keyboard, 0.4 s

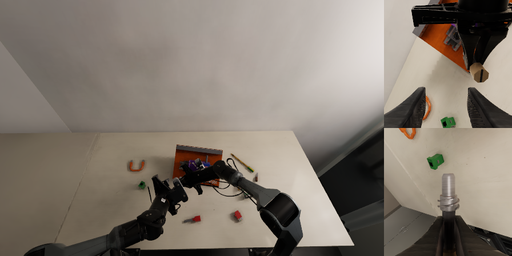R -39 760 340, -80 60 0, 51 69 -51, 12. L -78 677 288, 10 62 78, 47 66 -59, 43. Camera 926, 2 74 67, 100 -2 0

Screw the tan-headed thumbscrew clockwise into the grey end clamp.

R> d4 r4 w8 k1 e3 j1 x12 L> d12 f9 w7 i1 e3 x1
